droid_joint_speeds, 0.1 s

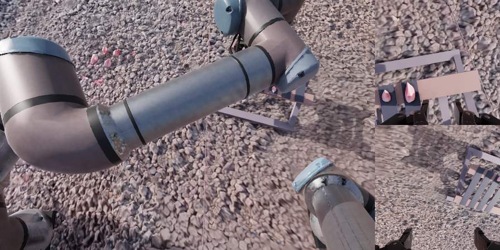R joints 44 -125 110 -94 -70 -42, 380 -539 418, 47 2 -88, -2 100 1, 87. L joints 24 -38 38 -89 -90 -36, 460 -221 177, 0 1 -100, 48 88 1, 39. Camera 66 -5 764, 34 -2 -94, -3 -100 1

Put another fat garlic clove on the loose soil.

[0.00, 0.00, 0.00, 0.00, 0.00, 0.00, 0.00, 0.30, -0.44, 0.83, -0.40, -0.01, -0.16, 0.55]
